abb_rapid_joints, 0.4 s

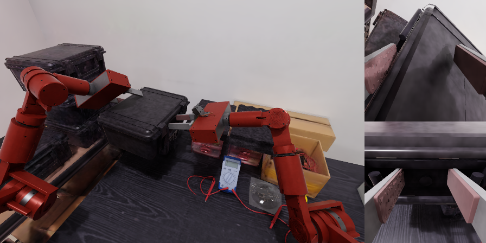R joints 149 -100 -93 -72 50 80 -39, 583 19 278, 41 85 -33, 90 -43 0, 48. L joints -143 -90 118 -100 -24 86 -51, 691 184 312, 70 -46 -54, -12 -82 56, 65. Torso joints 589. Base. Head 0 35. Camera 107 -1 623, 81 0 -59, 0 -100 0
T_ROB_R: MoveAbsJ [149.3,-99.9,-92.9,-71.8,49.9,80.1,-39.2], vmax, fine, tool0;
T_ROB_R: g_MoveTo 47.6;
T_ROB_L: MoveAbsJ [-142.8,-90.1,118.0,-99.9,-24.1,86.5,-51.4], vmax, fine, tool0;
T_ROB_L: g_MoveTo 64.9;
Set_torso [589.5];
Set_base [0.0,0.0,0.0];
Set_head [0.0,35.4];

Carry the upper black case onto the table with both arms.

T_ROB_R: MoveAbsJ [149.3,-99.9,-92.9,-71.9,49.9,80.1,-39.1], vmax, fine, tool0;
T_ROB_R: g_MoveTo 47.8;
T_ROB_L: MoveAbsJ [-142.8,-90.2,118.1,-99.7,-24.2,86.4,-51.4], vmax, fine, tool0;
T_ROB_L: g_MoveTo 54.5;
Set_base [-19.3,4.5,-1.1];
Set_head [0.0,35.3];
